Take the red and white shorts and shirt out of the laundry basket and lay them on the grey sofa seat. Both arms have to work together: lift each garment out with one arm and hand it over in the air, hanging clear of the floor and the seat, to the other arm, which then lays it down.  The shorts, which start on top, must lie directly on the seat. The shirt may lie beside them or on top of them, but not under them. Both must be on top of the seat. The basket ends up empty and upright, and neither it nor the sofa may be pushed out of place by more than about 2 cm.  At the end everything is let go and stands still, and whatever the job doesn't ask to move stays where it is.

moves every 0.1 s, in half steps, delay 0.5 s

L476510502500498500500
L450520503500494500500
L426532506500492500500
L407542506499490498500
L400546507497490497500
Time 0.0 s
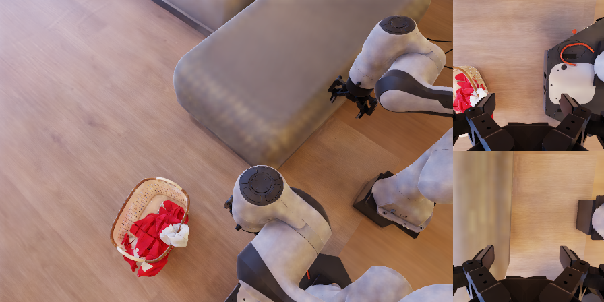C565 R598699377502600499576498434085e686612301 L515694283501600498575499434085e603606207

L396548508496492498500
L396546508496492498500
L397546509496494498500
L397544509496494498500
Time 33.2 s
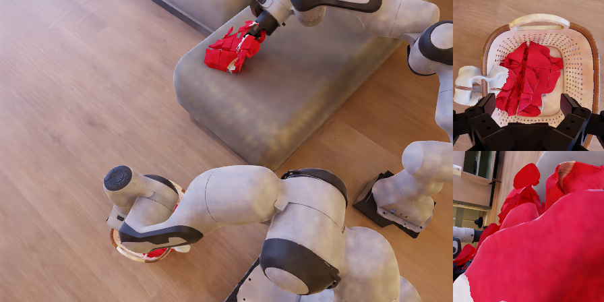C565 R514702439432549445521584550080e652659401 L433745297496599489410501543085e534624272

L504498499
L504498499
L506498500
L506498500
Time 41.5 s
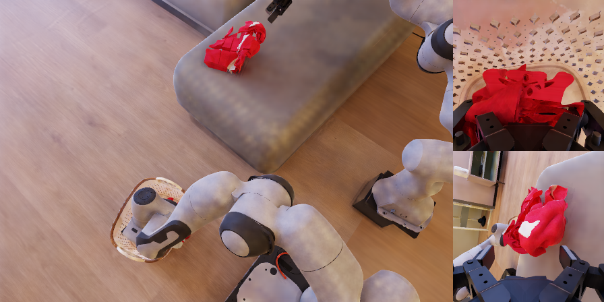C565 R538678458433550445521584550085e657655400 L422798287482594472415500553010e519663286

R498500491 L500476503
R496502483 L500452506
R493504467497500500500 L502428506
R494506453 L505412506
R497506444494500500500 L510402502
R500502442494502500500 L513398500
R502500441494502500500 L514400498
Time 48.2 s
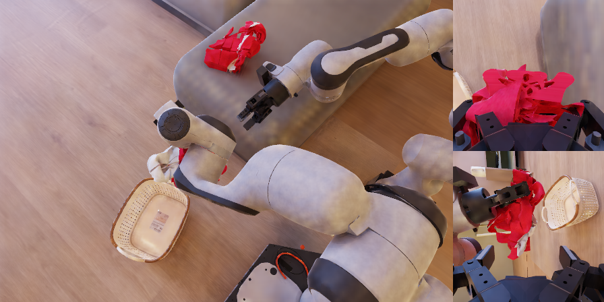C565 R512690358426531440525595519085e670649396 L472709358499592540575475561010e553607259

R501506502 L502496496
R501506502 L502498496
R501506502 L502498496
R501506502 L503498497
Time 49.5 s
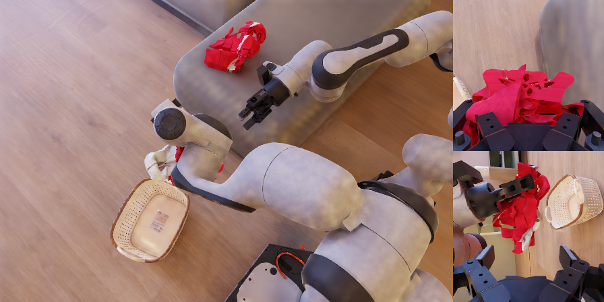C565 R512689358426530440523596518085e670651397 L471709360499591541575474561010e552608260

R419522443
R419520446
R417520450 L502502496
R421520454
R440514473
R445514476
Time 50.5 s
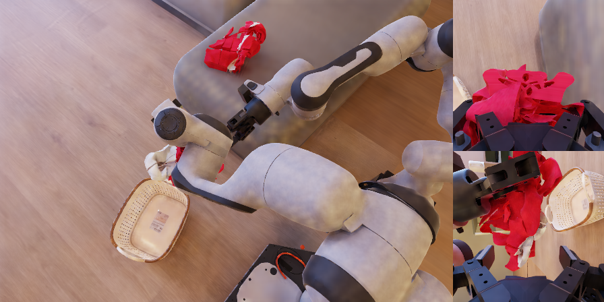C565 R498695344427531439524595520085e651652398 L471709360499591541575474561010e552608260

R468506488
R471506491496504501500
R474506491494504502500
R474506491494502502500
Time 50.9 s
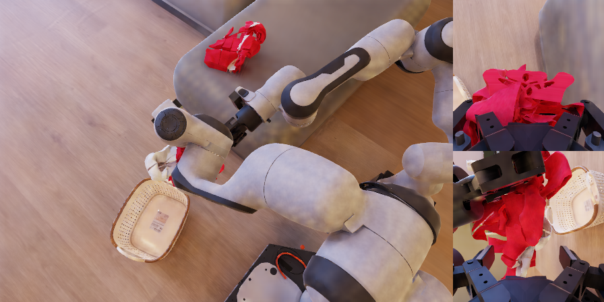C565 R492697340427532440524595521085e643653397 L471709360499591541575474561010e552608260

R475506490493502501500
R474504491493502501500
R479502494493502501460
R482502497494502502460
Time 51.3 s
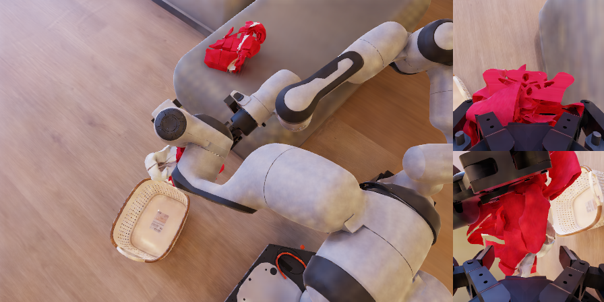C565 R488698337427533440524594522085e639653396 L471709360499591541575474561010e552608260

R487502500494504502460
R489502502493504501460
R490502501493502501460
R490502501493502501460
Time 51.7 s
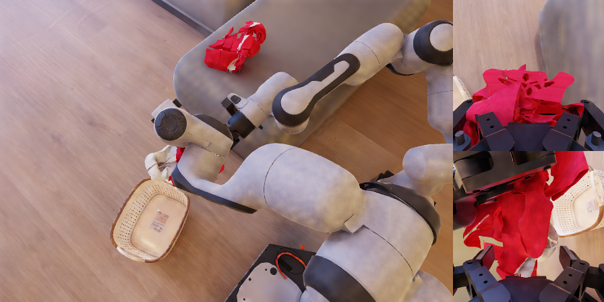C565 R486699336427533440524594522083e637653395 L471709360499591541575474561010e552608260

R490502503493502501460 L503500503
R491502505494502502460 L504500505
R493502504496502501460 L504500505
R493500504498502501460 L504500505
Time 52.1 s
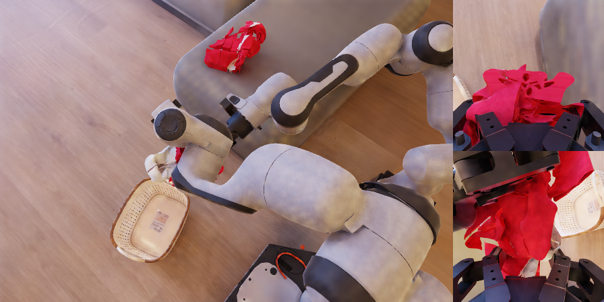C565 R486699335427533440524594522050e636654395 L471709359499591541575474561010e552608260

R494500505 L504500505
R495498507 L504500505
R497498505 L505500503
R497498505 L505502503
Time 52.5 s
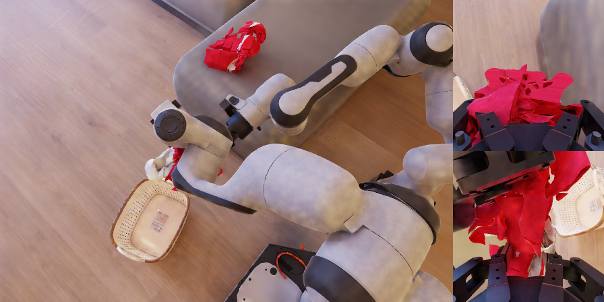C565 R485699335427531439524595519040e635655396 L470709359498591541575474561009e552608260

R497498505 L504502502
R498498504 L504504502
R498498504 L504504499
R498498504 L504504499
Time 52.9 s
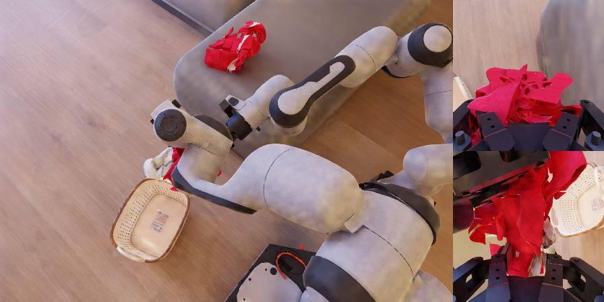C565 R485700335426530439524595518040e635656396 L470708359498591541575474561009e552608260

R498498504 L504504499
R498498504 L503504497
R498496504 L502504499
R498496504 L502504499
R498496504 L502504499
R500496503 L502504496
R500496503 L502504496
R500496503 L502504496
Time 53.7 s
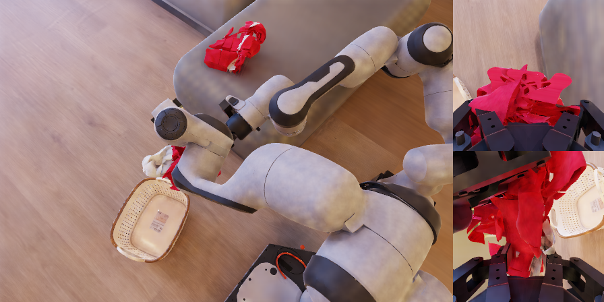C565 R485700335426530440524595518039e635656396 L471708360498591541575474561009e552608260

R500496503 L502504496
R500496503 L502504496
R500496503 L500504494
R501496504 L499504496
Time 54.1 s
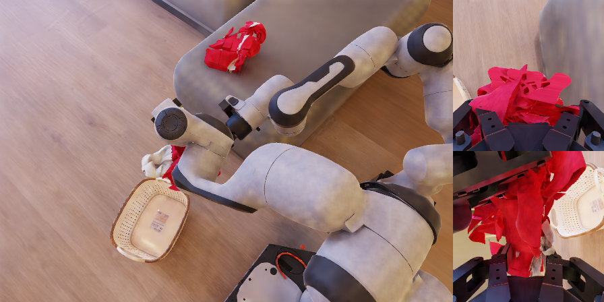C565 R484700335426530440524595519039e635656396 L471708360498591541575474560009e552608260

R501496504 L499504496
R501496504 L499504496
R501496504 L499504496
R501496504 L499504496
R501498504 L499504496
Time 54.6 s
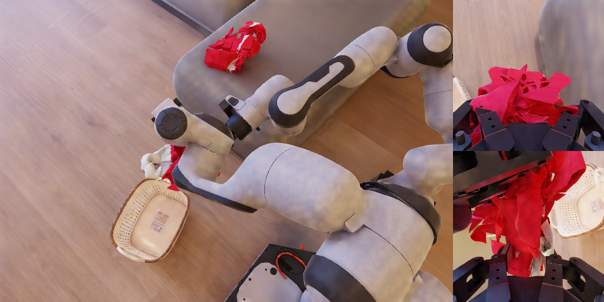C565 R484700335426530440524595519039e635656396 L471708360498591541575474560009e552608260

R501498504 L499504496
R501498504 L498506494
R500498503 L498506494
R500498503 L498506494
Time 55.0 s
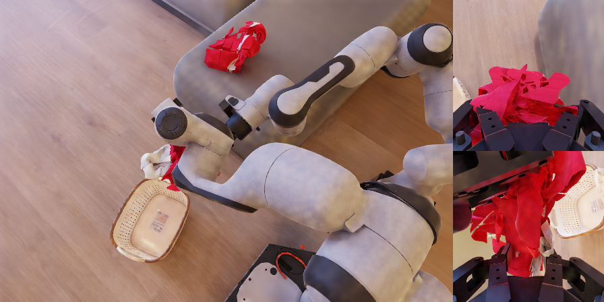C565 R484700335426530440524595519039e635656396 L471708360499591541575474560009e552608260

R500498503 L498506494
L498506494
L498506494
L498506494
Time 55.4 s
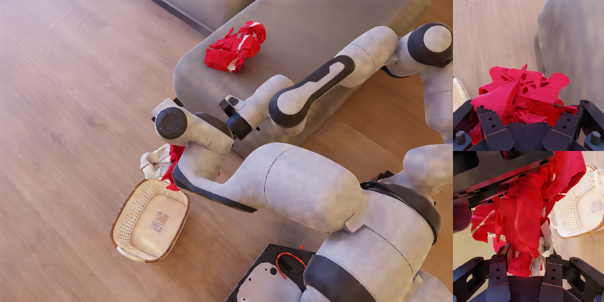C565 R484700335426531440524595519039e635656396 L471708360499591541575474560008e552608260

L496506493
L496506493
L496506493
L496506493
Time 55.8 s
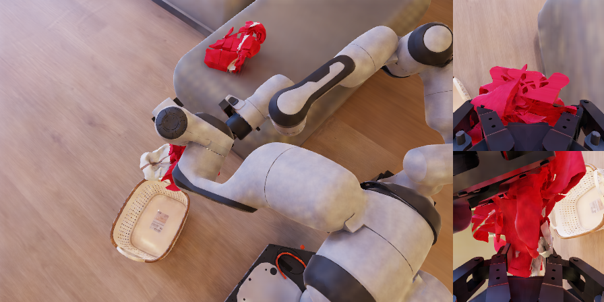C565 R484700335426531440524595519039e635656396 L471708361499591541575474560008e552608260

L496506493
L496506493
L496506493
L496508493
L495508491
L495508491
L495508491
L495508491
L495508491
L495508491
L495508491
L495508491
L495508491
L495508491
L495508491
L495508491
L495508491
L495508491
L495508491
L495508491
L495508491
L495508491
L495508491
L495508491
L495508491
L495508491
L495508491
L495508491
L495508491
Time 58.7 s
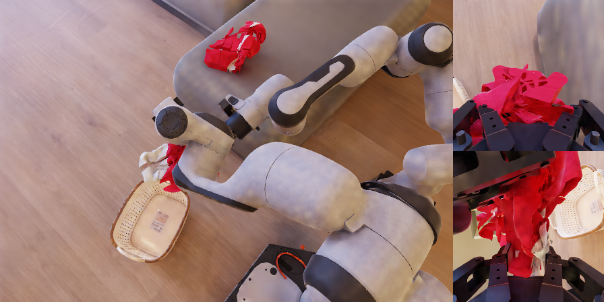C565 R484700336426531440524595519038e635656396 L472708361499591541575474560007e552608260

L495506491500498500540
L495506491500498500540
L495506491500498500540
R502500496 L495504494500498500540
R502500493 L500502500501500502540
R502500490 L504500505501502502540
R502500490 L508498506501502502540
R502500487 L506494510501502502534
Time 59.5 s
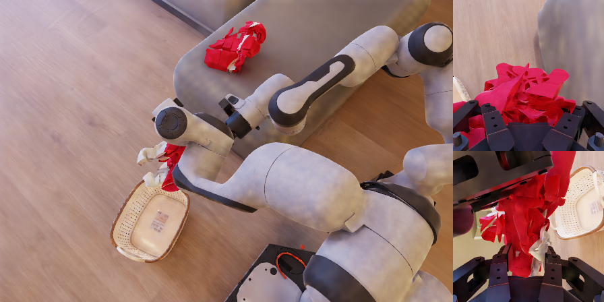C565 R484699336426531440524595519037e635656396 L471708360499591541575474561021e552608260

R503502485 L503492513503502503525
R503502485 L503490513503502503517
R503502485 L502490511503502503508
R503502485 L499490511
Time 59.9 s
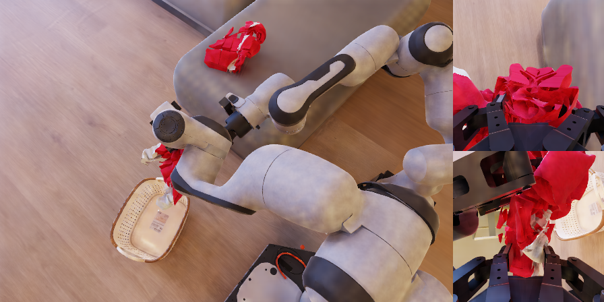C565 R484699337425531441524595519036e635656396 L470710358499592540574474562060e552608260

R502504487 L497492508
R501504489 L495494504
R502504493 L494496502
L494498500
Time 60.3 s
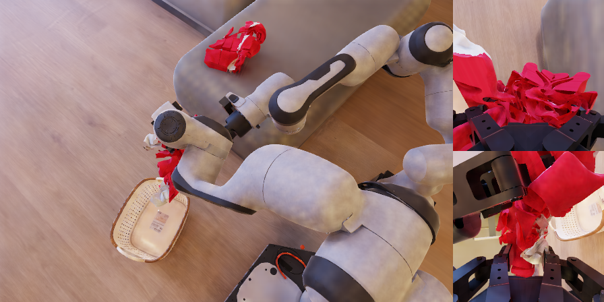C565 R484699337425531441524595519035e635655396 L471710359499592540575474561085e552608260

R501504502 L494498500
R501504504 L494498500
R501504504 L484474503
R501504504 L474450507
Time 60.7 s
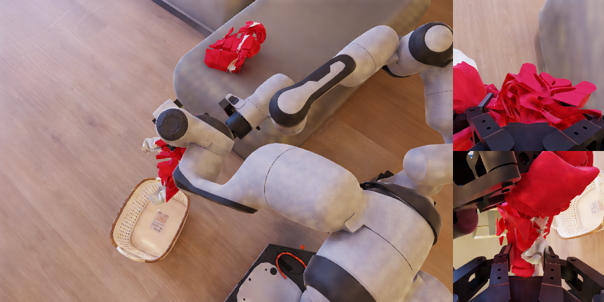C565 R484699335426531440524595519034e635655396 L472709360499591541575474561085e552608260

R501504504 L460428505
R501504504 L451416498
R501504504 L445420492495498497500
R517490517 L431430478495496497500
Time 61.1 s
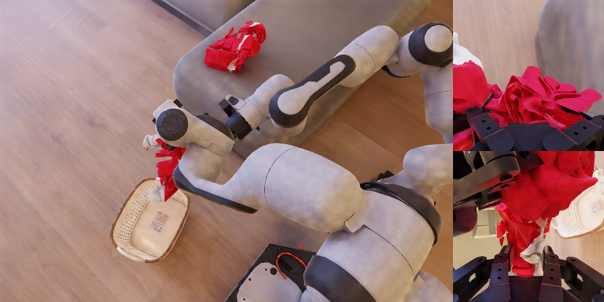C565 R484699335426531440524595519034e635655396 L471708360498591541575474561085e552608259

R535476531 L420442471495496497500
R545466537 L417456468493496498500
R563454546 L421472470493496498500
R574450550 L429484476492498499500
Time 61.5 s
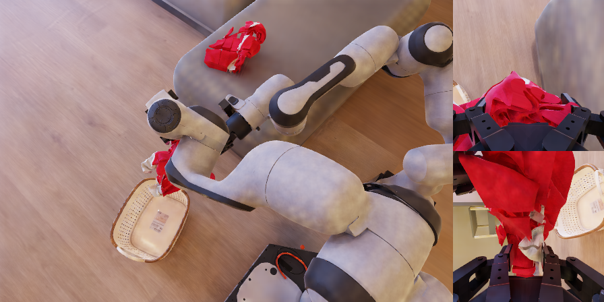C565 R484699335426531440524595519034e635655396 L468699363498590543576473559085e552607259

R580448550 L436492478492500499500
R567462538 L447498482492500499500
R568470539505498496490 L460502487494500500500
R568474542506498495490 L470506489494500500500
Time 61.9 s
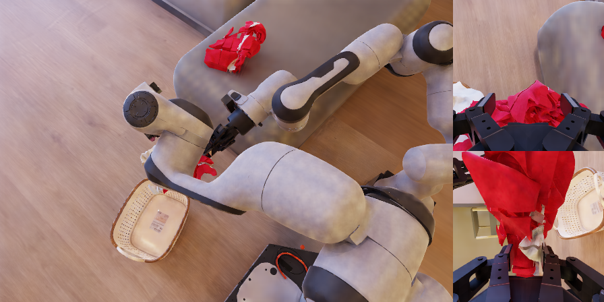C565 R487696339425530440523596518033e639655397 L459689360498590544575472560085e550608258

R571472549505498493490 L478508490494500500500
R561476543505500493490 L481508490494500500500
R561482550506500495490 L482506489494500500500
R563488554508498493490 L482506489494500500500
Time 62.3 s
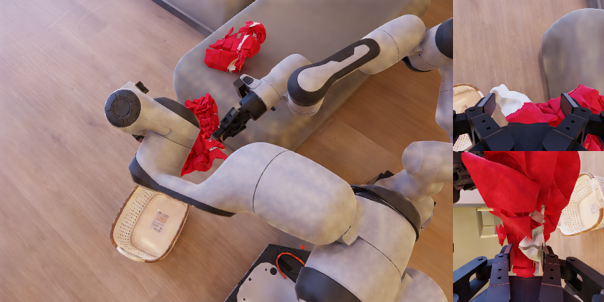C565 R496688348425529440522596518033e653651397 L452686358498590543575472560085e547609259

R568490560509498492490 L482506489494500500500
R557494551508498493490 L485504492
R557496557510500494490e560482480 L492502497
R558500558512498492490
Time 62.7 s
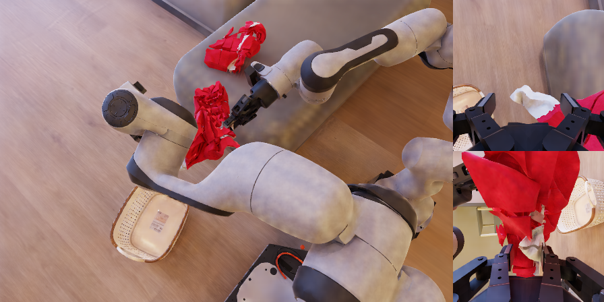C565 R504683356426530440523595519033e663648396 L452686358498590543575473561085e547610259

R562502566512498492490
R551500554509498492490
R552498561510498494490
R553496565510498494490
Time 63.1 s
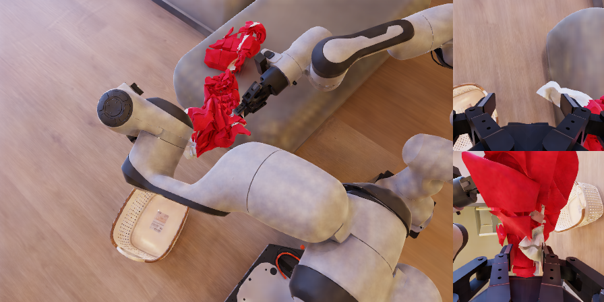C565 R511682364426532440524595520033e671646394 L450687356498591541575474561085e546610260

R555496574512498492490
R548496562510498494490
R548496565510498494490
R552496566512498495490
